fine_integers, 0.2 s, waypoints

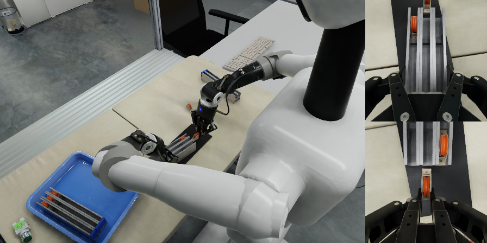R 360 -128 46, 4 21 -98, 99 -17 0, 14. L 389 22 43, -10 -53 -84, -98 17 0, 64. Camera -22 428 881, 43 -50 -75, -76 -65 0
36031,-12821,4639,-22920,-19256,-2442,1374,38948,2185,4285,17079,-20367,4997,6431

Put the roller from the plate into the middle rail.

36221,-12103,4749,-22914,-19272,-2450,0,38952,2200,4284,17076,-20361,5001,2332
